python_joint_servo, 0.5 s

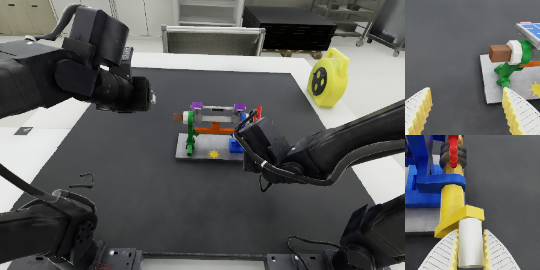R joints 48 80 23 6 41 32, 278 -128 92, 81 -9 -58, -5 -99 9, 14. L joints -21 50 46 -36 -10 -15, 274 182 251, 76 -14 -63, -10 -99 10, 49. Camera -155 38 522, 76 -1 -65, 2 -100 4
right.servo_j([0.846, 1.402, 0.408, 0.105, 0.708, 0.567])
right.gripper.move(0.014)
left.servo_j([-0.361, 0.880, 0.798, -0.621, -0.176, -0.269])
left.gripper.move(0.049)

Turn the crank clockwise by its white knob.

right.servo_j([0.872, 1.435, 0.483, 0.071, 0.612, 0.625])
right.gripper.move(0.010)
left.gripper.move(0.050)
